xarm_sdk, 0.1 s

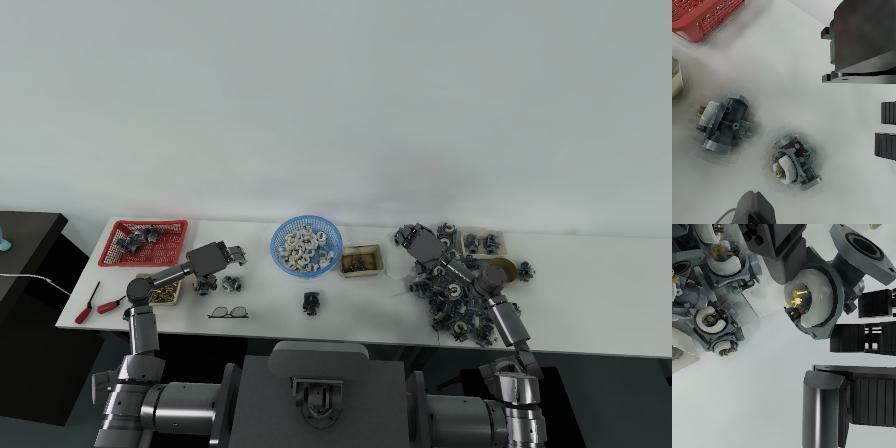R 621 -305 157, 62 -18 -76, -73 -47 -49, 43, tips -59 -68 135, -84 -141 146, -40 -122 128, -6 -90 64. L 485 409 123, -3 16 -99, 90 -43 -10, 109, tips -60 56 144, -86 177 130, -65 205 125, -11 105 33. Camera -96 -32 1284, 57 3 -82, 4 -100 0
right.set_servo_cartesian([621.5, -304.8, 157.4, -147.1, -24.8, -72.8])
right.set_gripper_position(298)
right.move_thumb(-58.5, -67.9, 135.2)
right.move_index(-83.7, -141.1, 145.9)
right.move_middle(-40.3, -122.4, 128.0)
right.move_ring(-5.5, -90.0, 64.1)
left.set_servo_cartesian([485.0, 409.2, 123.0, -174.3, -7.5, 63.9])
left.set_gripper_position(715)
left.move_thumb(-59.5, 56.2, 143.7)
left.move_index(-85.6, 177.1, 129.7)
left.move_middle(-65.0, 205.0, 125.3)
left.move_ring(-11.0, 104.9, 32.6)

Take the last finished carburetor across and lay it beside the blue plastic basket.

right.set_servo_cartesian([609.0, -270.2, 151.5, -146.6, -21.8, -71.1])
right.set_gripper_position(154)
right.move_thumb(-58.7, -67.7, 135.4)
right.move_index(-83.9, -141.5, 146.0)
right.move_middle(-40.4, -122.4, 128.0)
right.move_ring(-5.6, -89.9, 63.8)
left.set_gripper_position(738)
left.move_thumb(-59.5, 56.3, 143.7)
left.move_index(-85.3, 176.6, 129.8)
left.move_middle(-64.8, 204.6, 125.4)
left.move_ring(-11.1, 104.9, 32.3)
